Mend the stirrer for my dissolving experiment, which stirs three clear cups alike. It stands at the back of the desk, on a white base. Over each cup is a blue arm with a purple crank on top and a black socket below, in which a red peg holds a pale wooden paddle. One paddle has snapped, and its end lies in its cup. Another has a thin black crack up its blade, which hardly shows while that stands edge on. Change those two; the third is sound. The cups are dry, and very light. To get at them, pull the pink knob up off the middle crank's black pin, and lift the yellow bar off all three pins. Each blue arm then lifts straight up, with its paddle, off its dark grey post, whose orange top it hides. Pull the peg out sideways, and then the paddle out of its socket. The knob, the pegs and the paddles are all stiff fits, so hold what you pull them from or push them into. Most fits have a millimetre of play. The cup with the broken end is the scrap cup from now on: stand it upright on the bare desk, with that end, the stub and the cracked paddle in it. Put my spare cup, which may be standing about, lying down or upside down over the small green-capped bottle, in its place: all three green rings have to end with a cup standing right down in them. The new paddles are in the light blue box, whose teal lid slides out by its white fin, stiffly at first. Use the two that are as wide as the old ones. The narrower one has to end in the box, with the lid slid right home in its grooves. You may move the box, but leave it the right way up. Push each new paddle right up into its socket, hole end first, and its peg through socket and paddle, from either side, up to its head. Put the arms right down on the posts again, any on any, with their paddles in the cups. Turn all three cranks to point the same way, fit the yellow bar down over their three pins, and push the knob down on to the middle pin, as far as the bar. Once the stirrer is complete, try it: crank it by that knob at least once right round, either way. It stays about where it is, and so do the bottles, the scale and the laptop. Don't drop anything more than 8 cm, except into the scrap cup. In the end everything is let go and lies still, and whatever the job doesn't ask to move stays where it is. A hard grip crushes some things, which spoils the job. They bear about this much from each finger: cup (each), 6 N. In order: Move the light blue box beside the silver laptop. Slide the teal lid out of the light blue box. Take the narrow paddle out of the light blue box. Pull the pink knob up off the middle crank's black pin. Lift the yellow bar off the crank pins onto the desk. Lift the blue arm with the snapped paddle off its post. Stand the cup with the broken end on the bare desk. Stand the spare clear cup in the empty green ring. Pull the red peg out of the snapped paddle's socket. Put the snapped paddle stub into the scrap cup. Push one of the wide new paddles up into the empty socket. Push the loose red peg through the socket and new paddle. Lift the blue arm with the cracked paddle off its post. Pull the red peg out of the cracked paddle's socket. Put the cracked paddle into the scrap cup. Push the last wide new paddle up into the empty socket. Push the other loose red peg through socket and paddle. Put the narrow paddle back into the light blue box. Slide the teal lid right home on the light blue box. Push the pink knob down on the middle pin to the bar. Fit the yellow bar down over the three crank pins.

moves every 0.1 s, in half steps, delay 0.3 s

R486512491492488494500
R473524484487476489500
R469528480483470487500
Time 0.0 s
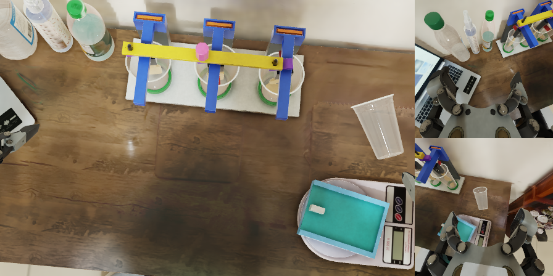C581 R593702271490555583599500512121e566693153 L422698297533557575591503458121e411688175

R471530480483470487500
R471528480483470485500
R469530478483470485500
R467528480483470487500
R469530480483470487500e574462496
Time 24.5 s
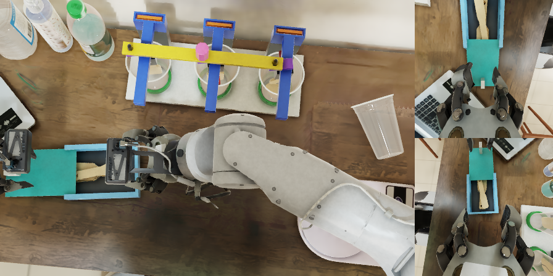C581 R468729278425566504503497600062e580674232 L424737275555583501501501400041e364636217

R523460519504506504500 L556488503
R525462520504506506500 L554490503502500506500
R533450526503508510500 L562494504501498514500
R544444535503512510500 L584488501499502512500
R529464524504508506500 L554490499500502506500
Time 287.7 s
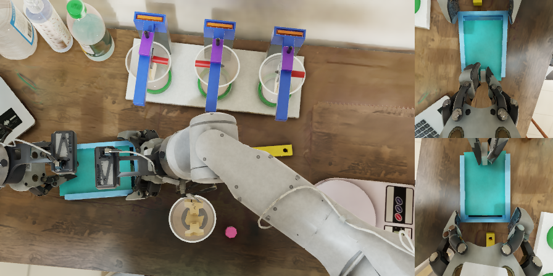C581 R463748276433574496494500600111e563685228 L439745276557582505506502400011e366646219

L538486498501500490490
L524490499500502494490
L524490499500502492490
L524490499500500492490
L522490499500500494490
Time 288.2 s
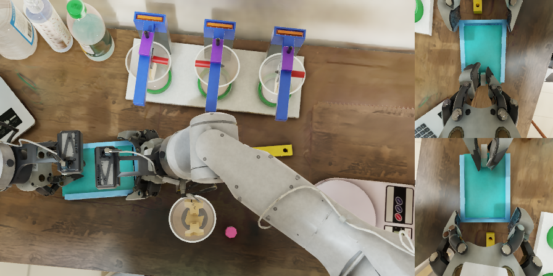C581 R463748276433574496494500600111e563685228 L442744276558581505506502400010e367647220

L522490499500500494490
L522490499500502494490
L522490499500502494490
L514496499500500494490
L504500500500500494490
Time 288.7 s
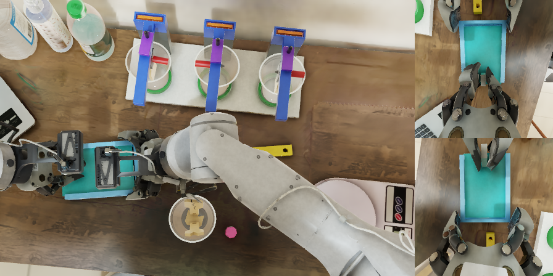C581 R463748276433574496494500600111e563685228 L443744276559581505506502400010e367647220

L504500500500500494514
L502498500500500496514
L476498499500500498511
L446500497
L430502498
L434502496
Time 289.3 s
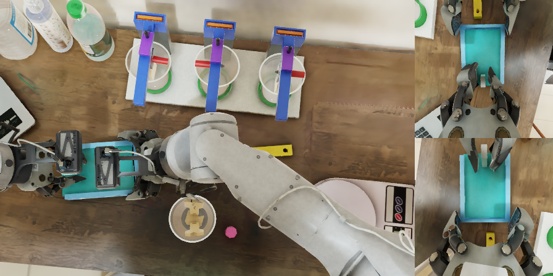C581 R463748276433574496494500600111e563685228 L442743275563578505506502400021e366646219

L458504498
L476516497
L484526493
L490522495498500502478
L498512498498500502478
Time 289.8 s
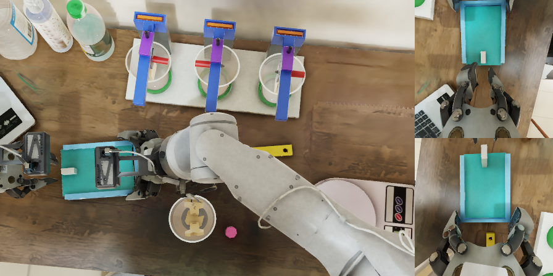C581 R463748276433574496494500600111e563685228 L430743275562578505506502400021e365641218

L504506502500500500488
L502506502
L508504502
L516502503
L522498503
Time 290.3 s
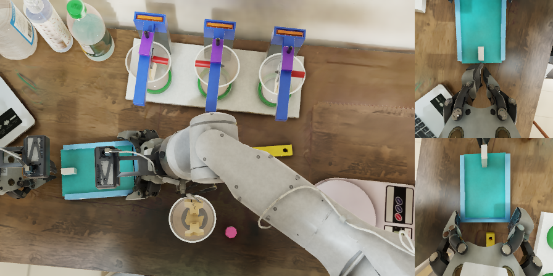C581 R463748276433574496494500600111e563685228 L430747274561579504506501400000e365643218

L520496503
L522494501
L526492502
L528490502
L528490504
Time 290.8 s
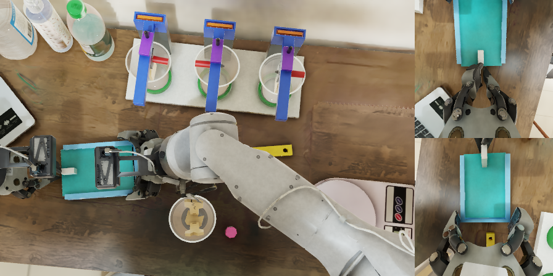C581 R463748276433574496494500600111e563685228 L431748274559580504506501400000e366644218

L532490504
L536488502502500494500
L532488502502500494500
L530488502500500492500
L530488502501502490500
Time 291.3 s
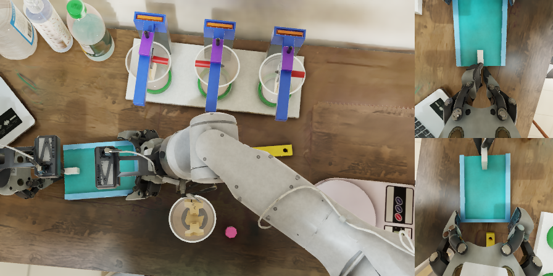C581 R463748276433574496494500600111e563685228 L432748274558581505506501400000e366644218

L530488502501502490500
L530488502500500492500
L530488502500500492500
L530488502502502492500
L530488502502502492500
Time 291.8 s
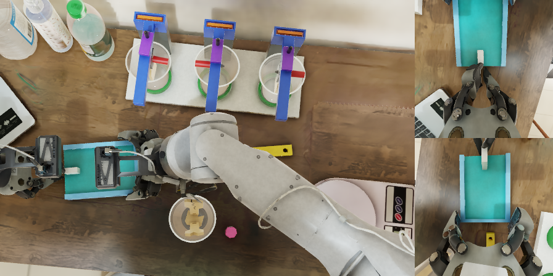C581 R463748276433574496494500600111e563685228 L432747274558581505506501400000e366644218

L530488502500500492500
L516488501500500492500
L504490500500502492500
L490494501500502494500
L476498503
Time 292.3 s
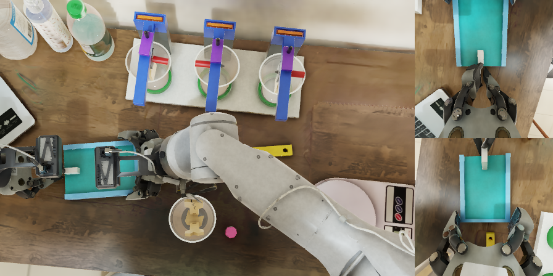C581 R463748276433574496494500600111e563685228 L433747274559581505506501400000e365643218

R500500500500500500514 L480472503502498500540
R502500500500500500510e507490510 L492442502500498500540
R500500500500500500509e507490510 L500446502502500500530
L500468504502500502511
L500478502
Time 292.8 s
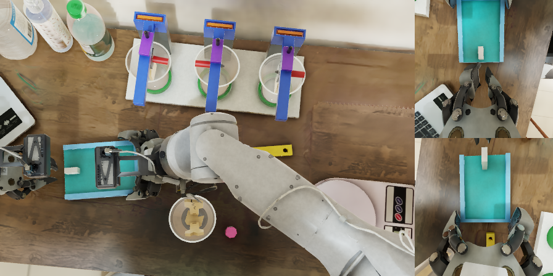C581 R463749275433574496494500600119e563684228 L431740274562579504506500400028e364640218

R500468498 L500486504
R500438496500502502500 L498494504
R500434502
R508438496502508504460
R517434491500514506460
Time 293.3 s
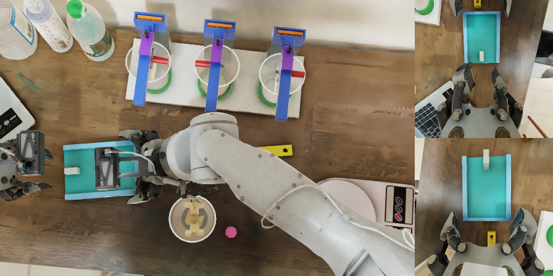C581 R463743275433574496494500600120e566683229 L431735274561579505506501400038e363634217

R519430485500514508460
R527436480499516510460
R534440472499518512469
R538446468499518510485
R523470479500510506500
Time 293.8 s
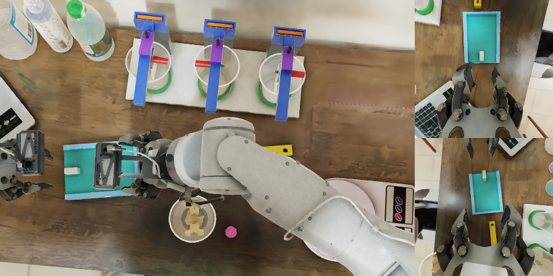C581 R467726273429570505506499600061e575683225 L430735274561579505506501400038e363634217

R527476476502510508500 L526492504
R542470466501516510500 L554482505500502502500
R553466457501518510500 L572474506502504502500
R534480472502510506500e535500450 L546482505
R536492470502510508500e537498442 L546486505
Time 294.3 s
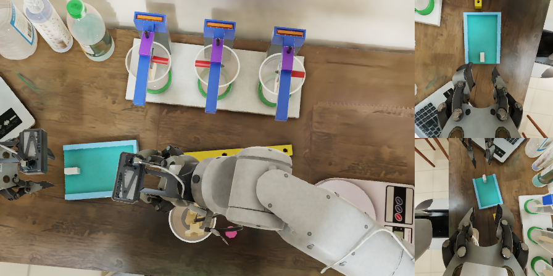C581 R476716267425564516520499598046e587683215 L435734275560580505506501400038e363635217

R546490463501518512500 L556488505502500504500
R561494452501520512500 L574480504
R538498466502510508500 L548486501
R538512466502510506500 L546490501502502500500
R548512463503516512500 L558494503502502504500
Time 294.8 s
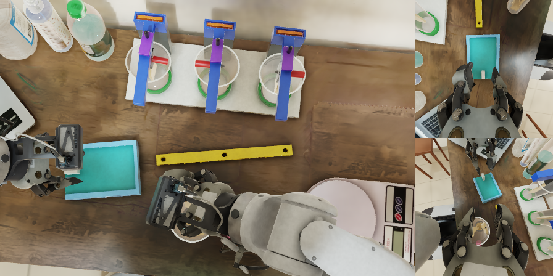C581 R487711260422556530534498594046e600680199 L448730276557582505505502400038e365641220

R561522450501518512500 L578488501502504502500
R540518466500512506500 L548492499
R536528468500512506500 L548494497500502500500
R542532468505516512500 L558500499502502504500
R553550455501518510500 L578496497502504502500
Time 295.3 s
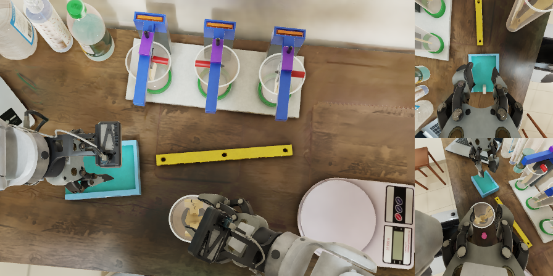C581 R498714252422549540545497589046e611671183 L461728277556583505504504400038e370650224

R534536468498510506500 L548498497
R528542472500508506500 L548500499500502500500
R533550478505514510500e496498468 L558508501502500504500
R540568468501518510500e492504463 L574506498502502502500
R523542479500512508500 L546504497
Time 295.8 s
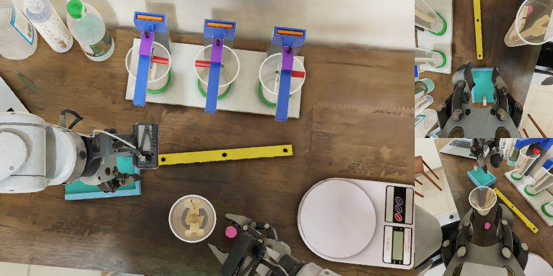C581 R507720247424537553556496583046e615664175 L473728277552585506503505400038e376659229

R519546483500510506500 L544508501500502502500e539538512
R523554485503514510500 L554516505e553546517
R525572479503516510500 L572514502500502502500
R513546485502510506500 L544512503
R503520490 L544516505498500502500
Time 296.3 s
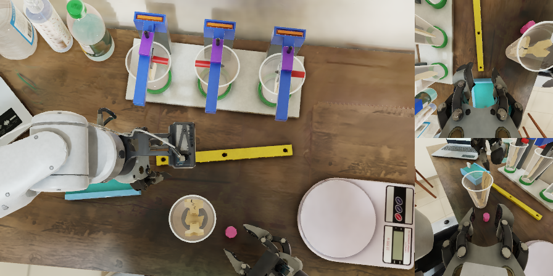C581 R515733242428529563566498576046e613665169 L488730278550586506502506400038e387668235

L551528513
L560528510496502502500
L536520506
L528518508
L525522510498500500500
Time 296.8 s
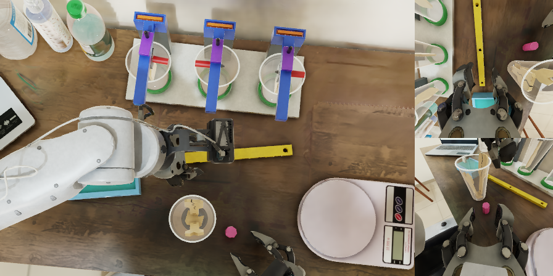C581 R517739241430527566569499573046e610669167 L501735280548588505501505400038e399675240

L526520506
L520518505498500502500
L518514503
L514512503
L512510503498500500500
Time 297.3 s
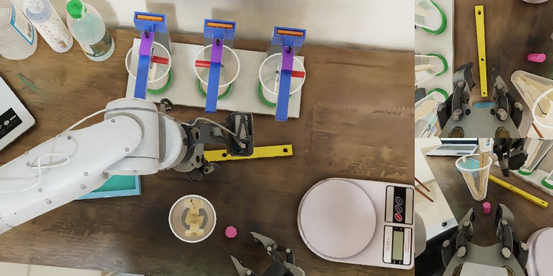C581 R516739240430527566569499573046e610669167 L506739283547588504502503400038e406677242

L510510501
L510508501
L510508501
L510508501498500500500
L508506500
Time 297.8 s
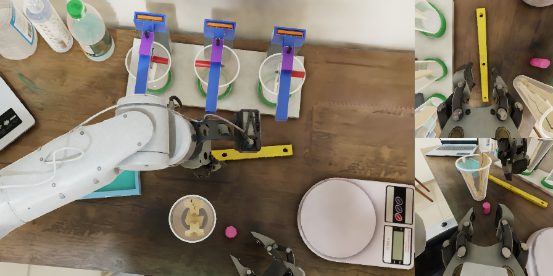C581 R516739240430527566569499573046e610669168 L509742284547588503502502400038e410678243

L504502498
L502500496
L502500496
L502502496
hold
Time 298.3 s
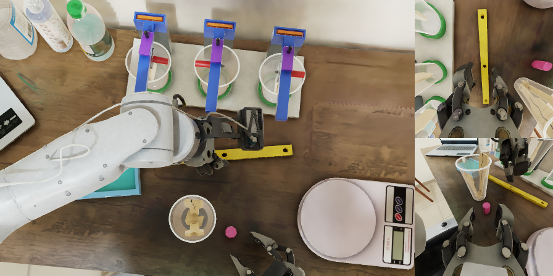C581 R516739240430527566569499573046e610669168 L510743284547588502502501400038e411679243

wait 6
R496512508 L500518498
R491522514 L500536498504498500500
R491514510 L498530496
R491514510 L498526494500500502489
R491518512 L500524500500500500489
R491514512 L500524498498500500492
R489510511 L500514498
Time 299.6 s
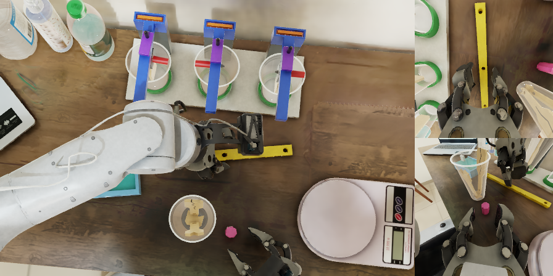C581 R515743243430527566569499572046e608672168 L510748284547588504503503400035e412680242

R487508509 L500506500
R487504509
R488504507
R490504507
R490504507 L500502498
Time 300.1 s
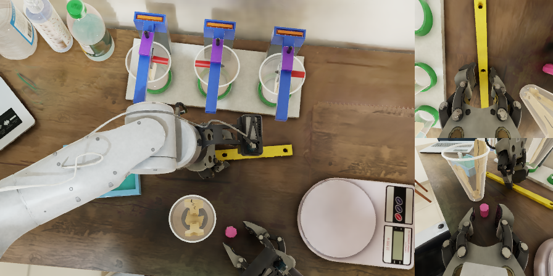C581 R513745245430527567569499572046e605676169 L510752284547588504503503400028e413680242

R492504508
R492502504 L500502500
R496502502
hold
R498500500500498500460 L500500500502500500486
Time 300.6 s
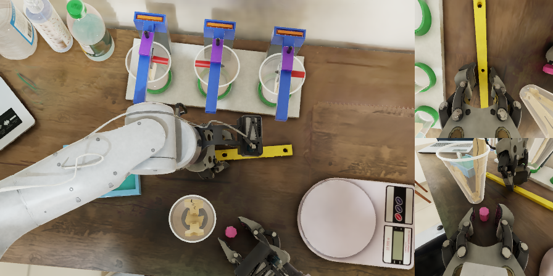C581 R511746247430527567569499572046e604678170 L510752284547588504503502400028e413681242

R498500500500498500460 L500500500502500500486
R500500500500500500468 L500500498500500500492
R500500498500500500480 L498502500500498500495
R498500498500500500480 L498500500500498500495
R498500498500500500480 L498500500500500500495
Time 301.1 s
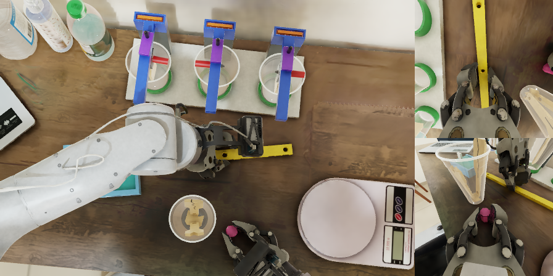C581 R511746247430527566569499573021e604678170 L511752284547588504503503400020e413681242

L498502502500500502505
L500500502
L500500502
L498500502
L500500502
R500476500 L500492500498500500500
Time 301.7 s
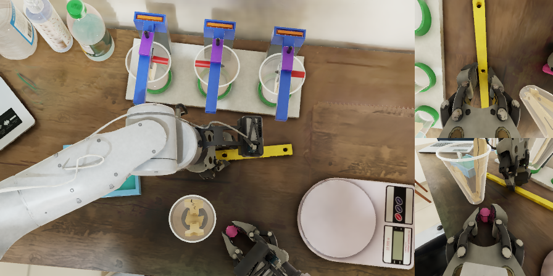C581 R511746247430527566569499573021e604677170 L510752283547588504503503400020e413680242

R500450500 L498482500496502500500
R504462502 L501454490498504498490
R504486502 L501432482
R504500502 L503426476
L499426484502504498490
R502500502 L498424492502506498490
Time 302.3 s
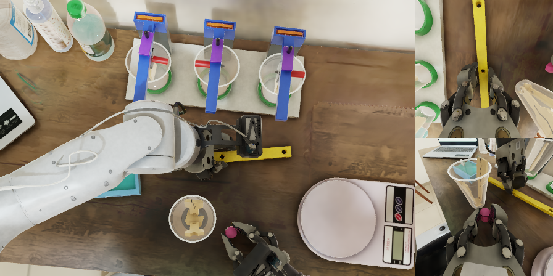C581 R510740247430527566568499573021e606675170 L509745281546589502502501400020e411679243

L498422500502506498490
L500422506502506498490
L499422514502506498490
L499424516504506498490
L499426524504506498490
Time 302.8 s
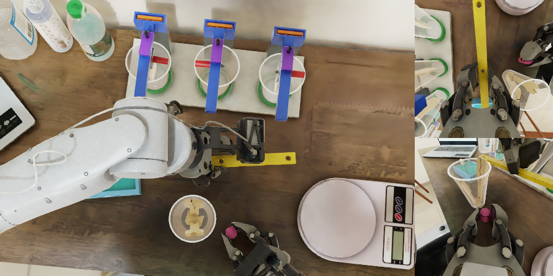C581 R510740247430527566569499573021e606675170 L508727278546589499498501400020e408675245

L500428530502506498490
L500428536e493448544
L502434542502504498490e493438548
L497442550504506500490
L497448550504506498490
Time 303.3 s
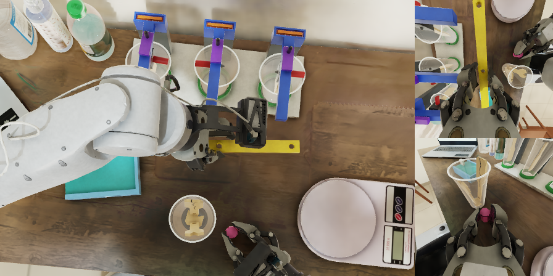C581 R511740247430527566569499573021e606675170 L508709283547588498493501400020e408668252

L501454554502506498490
L502460564502506498490e512442537
L504462564e512436537
L498472570504504502490
L502478570502506500490
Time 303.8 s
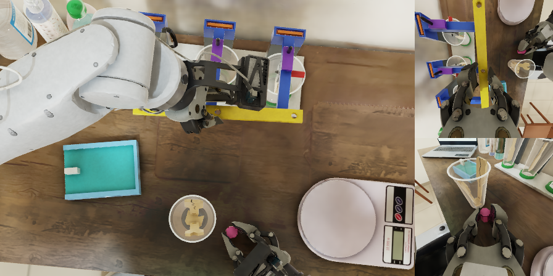C581 R511740247430527566569499573021e606675170 L508698297548588496487502401020e410657261

L504478568
L502486564500502500490e529454524
L505494554e525454521
L499500546
L502500534
